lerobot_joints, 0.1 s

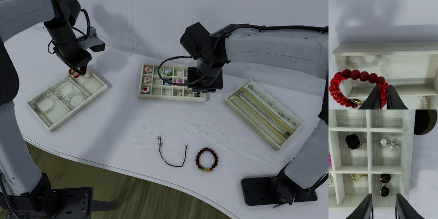R joints 32 108 74 -49 6 38, 319 -128 49, 16 -3 -99, -10 -100 1, 24. L joints -7 122 98 -67 0 39, 403 263 63, -1 1 -100, -72 -70 0, 9. Camera -22 31 593, 45 -6 -89, -6 -100 3
{"right_j1.pos": 32.3, "right_j2.pos": 108.0, "right_j3.pos": 73.6, "right_j4.pos": -48.5, "right_j5.pos": 6.1, "right_j6.pos": 37.7, "right_grip.pos": 25, "left_j1.pos": -7.0, "left_j2.pos": 122.3, "left_j3.pos": 98.2, "left_j4.pos": -66.7, "left_j5.pos": -0.4, "left_j6.pos": 38.8, "left_grip.pos": 10}

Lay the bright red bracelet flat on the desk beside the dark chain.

{"right_j1.pos": 32.3, "right_j2.pos": 108.0, "right_j3.pos": 73.6, "right_j4.pos": -48.5, "right_j5.pos": 6.1, "right_j6.pos": 37.7, "right_grip.pos": 25, "left_j1.pos": -7.3, "left_j2.pos": 121.8, "left_j3.pos": 97.4, "left_j4.pos": -66.4, "left_j5.pos": -0.3, "left_j6.pos": 38.6, "left_grip.pos": 0}
